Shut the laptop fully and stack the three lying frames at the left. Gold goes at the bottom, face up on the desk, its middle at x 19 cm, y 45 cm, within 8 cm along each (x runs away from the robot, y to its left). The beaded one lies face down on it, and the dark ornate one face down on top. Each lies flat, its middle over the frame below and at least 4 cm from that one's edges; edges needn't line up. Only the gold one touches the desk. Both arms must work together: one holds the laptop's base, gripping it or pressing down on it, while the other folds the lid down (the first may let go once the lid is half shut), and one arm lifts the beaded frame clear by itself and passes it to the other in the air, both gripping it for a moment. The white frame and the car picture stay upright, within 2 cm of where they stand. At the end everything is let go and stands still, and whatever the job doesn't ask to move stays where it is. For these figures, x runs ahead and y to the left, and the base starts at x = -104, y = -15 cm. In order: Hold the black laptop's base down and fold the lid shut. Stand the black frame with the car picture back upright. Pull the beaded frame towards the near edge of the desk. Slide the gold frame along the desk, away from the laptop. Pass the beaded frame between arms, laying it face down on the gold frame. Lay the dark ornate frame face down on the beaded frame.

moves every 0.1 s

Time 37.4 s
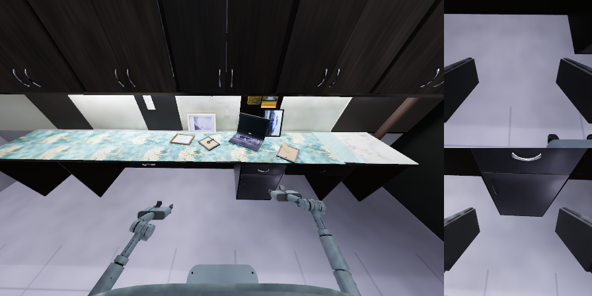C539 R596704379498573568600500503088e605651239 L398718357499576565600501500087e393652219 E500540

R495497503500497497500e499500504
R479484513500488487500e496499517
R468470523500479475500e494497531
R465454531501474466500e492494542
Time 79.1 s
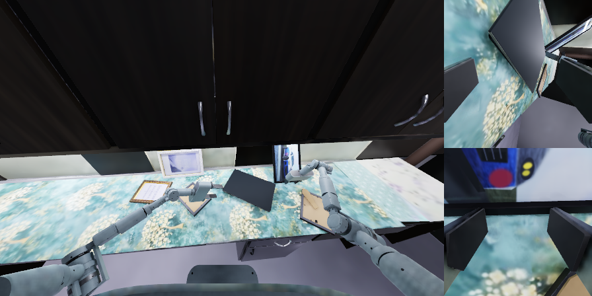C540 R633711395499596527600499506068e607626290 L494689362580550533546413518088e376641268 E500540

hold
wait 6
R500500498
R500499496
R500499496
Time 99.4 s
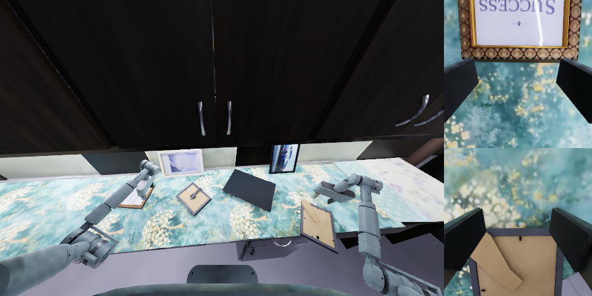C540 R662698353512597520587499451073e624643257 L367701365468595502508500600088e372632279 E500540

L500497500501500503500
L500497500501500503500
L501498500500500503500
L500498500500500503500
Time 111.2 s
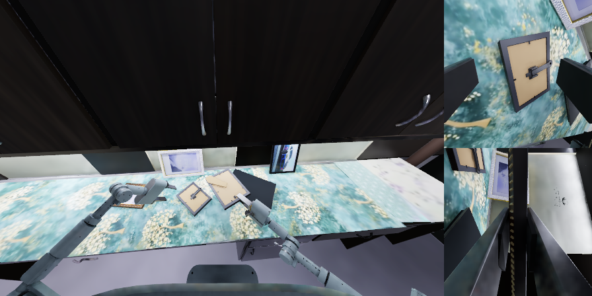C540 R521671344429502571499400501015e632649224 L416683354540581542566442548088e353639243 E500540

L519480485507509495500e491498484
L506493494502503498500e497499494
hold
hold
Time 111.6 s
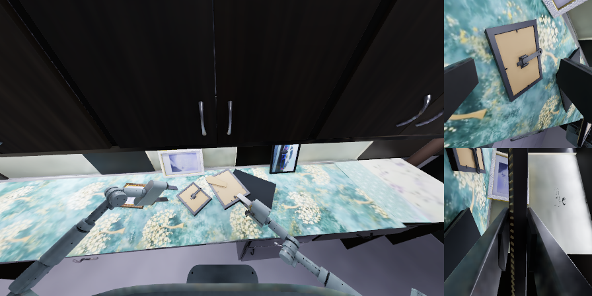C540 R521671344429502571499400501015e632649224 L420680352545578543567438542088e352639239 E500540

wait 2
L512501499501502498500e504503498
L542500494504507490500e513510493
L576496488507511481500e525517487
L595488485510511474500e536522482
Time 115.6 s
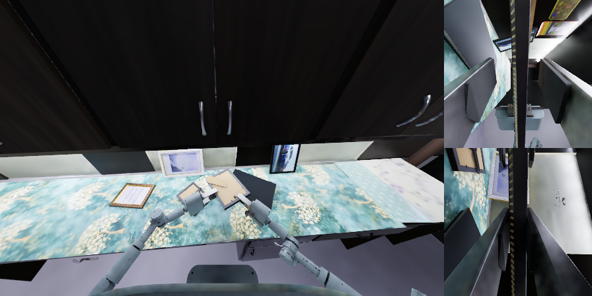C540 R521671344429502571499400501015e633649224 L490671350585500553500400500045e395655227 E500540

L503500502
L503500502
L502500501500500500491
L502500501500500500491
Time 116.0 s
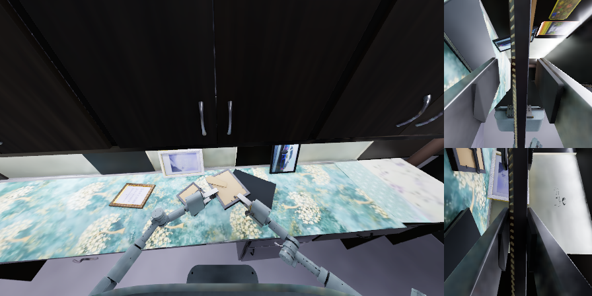C540 R521671344429502571499400501015e633649224 L491671351585500553500400500038e395655228 E500540

L501500501500500500461
L500500500500500500463
L500500500500500500480
L500500500501500500486
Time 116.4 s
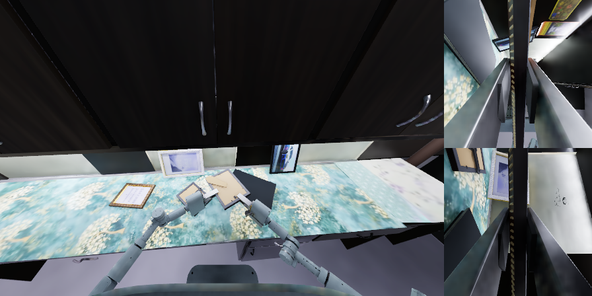C540 R521671344429502571499400501015e633649224 L491671351585500553499400501014e395655228 E500540

L500500500501500500486
L500500500500500500486
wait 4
R500500501500500500523
R500500500500500500523
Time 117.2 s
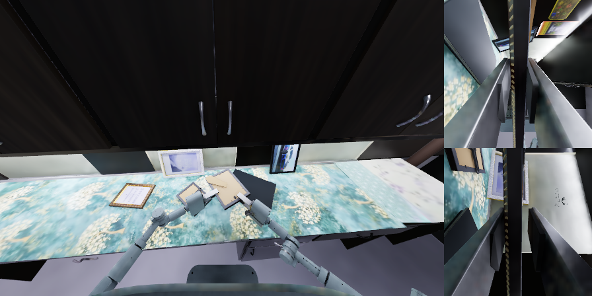C540 R521670344429501571499400501030e632649224 L491672351585500553500400500014e396655228 E500540

R500500500500500500513
hold
hold
hold
R505501496500500500526
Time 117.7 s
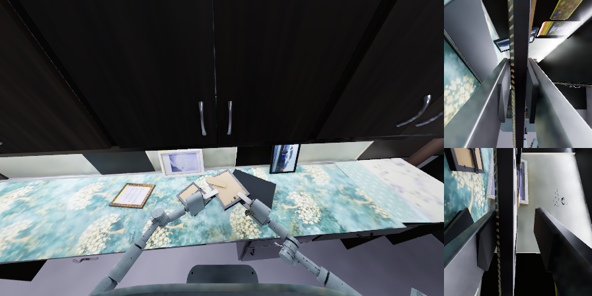C540 R521669344429501571500400501045e633648224 L491672351585501553501400501014e396655228 E500540

R508500492500500500526
R508500491500500500510
R508501492
R506500493500500500517
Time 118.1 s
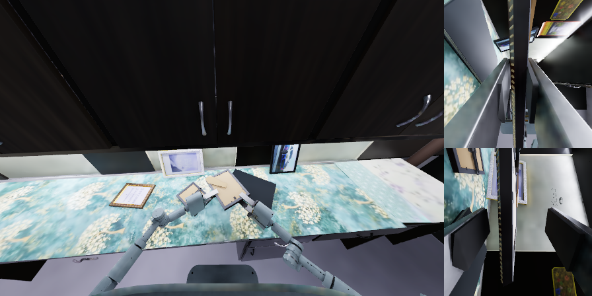C540 R524669340429500571500400500070e635647221 L491672351585501553501400501014e396655228 E500540

R506499494500500500517e511495499
R506499495e511495500
R505499495
R504500495
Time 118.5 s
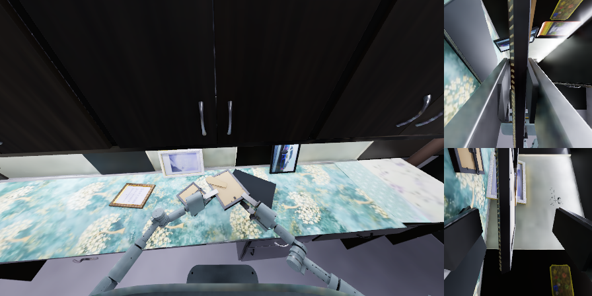C540 R526669338429500571500400500081e639646220 L491672351585501553500400501014e396655228 E500540

R504500495
R504499496
R503499498
R503495497500500500508
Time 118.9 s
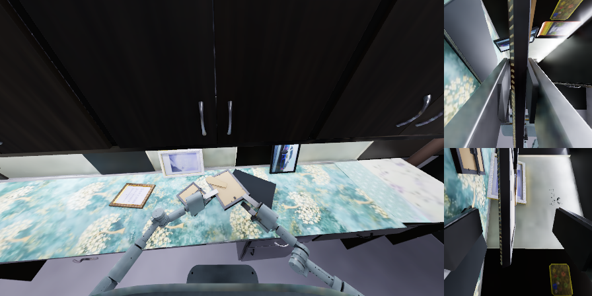C540 R528668336429500571500400500083e640645218 L491672351585501553500400501014e396655228 E500540

R504490496500500500508
R505489495
R504494497
hold
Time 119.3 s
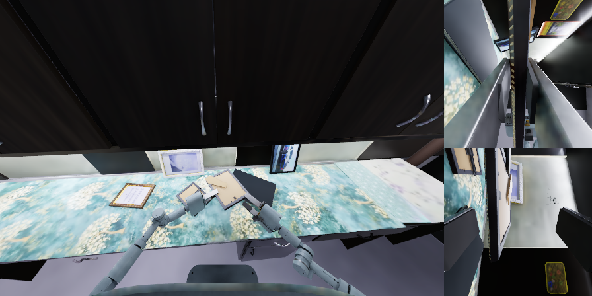C540 R529664335429499571500400500088e642644216 L491672351585501553500400501014e395655228 E500540

hold
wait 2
L480504503496496498490e494500492
L429512509485487491490e480498472
L376516510477477484490e465493453
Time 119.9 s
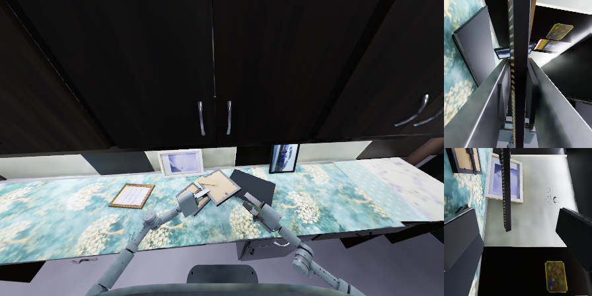C540 R529664335429500571500400500088e642644217 L471674354577500564488402515014e390654221 E500540

L349514503476473481490e457487444
L361505494480477483490e461484449
L411499492489486489490e475487467
L465500495496494496490e489494487
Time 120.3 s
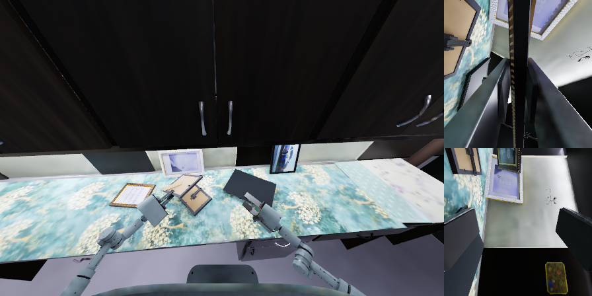C540 R529664335429500571500400500088e642644216 L423676353556504583461413530014e377649204 E500540

L494501498
hold
hold
hold
L449523506499493511490e484494499
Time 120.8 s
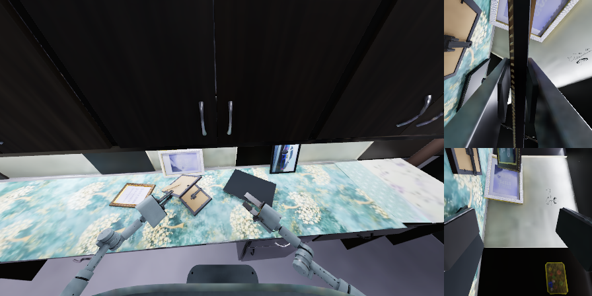C540 R529664335429500571500400500088e642644216 L419677353554506584462412530014e374648203 E500540

L328557513495477533490e450479496
L362541508496482526490e460483497
L333518499497481530490e455476499
L377510497498486522490e467482499
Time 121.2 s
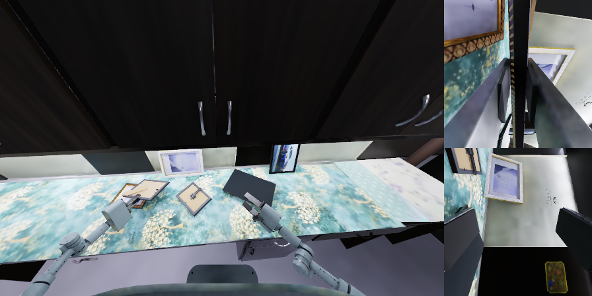C540 R529664335429500571500400500088e642644216 L353692355520526594493404528014e358641201 E500540

L395497495498488518490e475484500
L446497497499494510490e486491500
L480497500500497503490
L504501500
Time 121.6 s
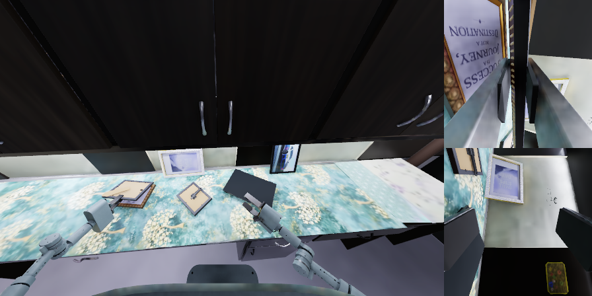C540 R530664335429500571500400500088e642644216 L333692354509530595502404530014e352637201 E500540

hold
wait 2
L500503500
L500506500
L500509500
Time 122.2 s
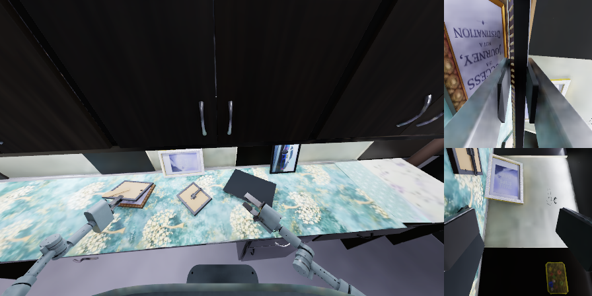C540 R530664335429500571500400500088e642644216 L333693353509530595502405530014e353638202 E500540

L500512501
L500510501
L500505501
L500505501
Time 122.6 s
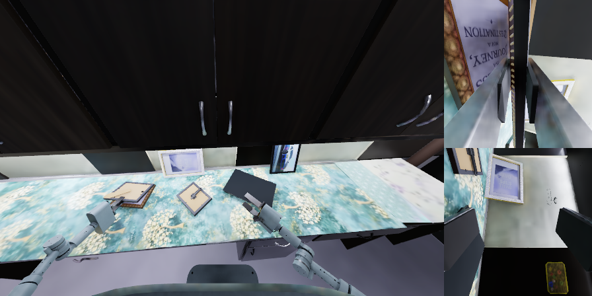C540 R530664335429500571500400500088e642644216 L333697353509530595502405530014e356640204 E500540

L500505500
L500502501498500501515
L500501502497500501515
L502501500496501500522
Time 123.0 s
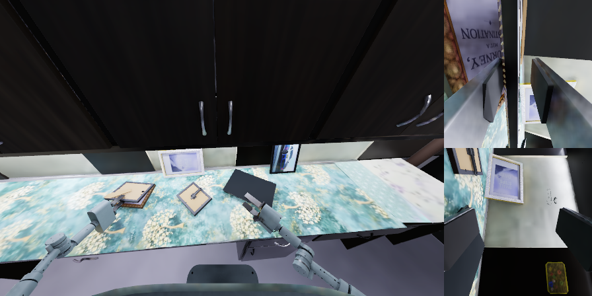C540 R530664335429500571500400500088e642644216 L333697355508532594502405532034e353638204 E500540

L502500501496501500515
L501501501496501501519
L501501501496500501515
L501501501496500501518
